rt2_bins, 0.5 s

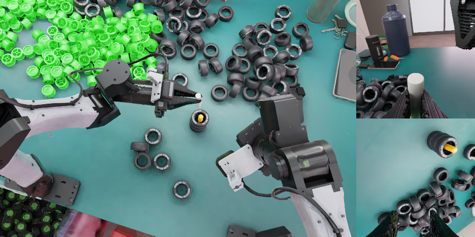R 210 -182 217, 29 23 -93, 55 76 36, 31. L 279 -43 213, 16 -99 -1, -98 -16 -12, 11. Camera 9 -75 936, 28 8 -96, 27 -96 0

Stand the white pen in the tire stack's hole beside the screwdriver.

0 128 128 128 128 128 128 169 133 125 109 135 135 129 255
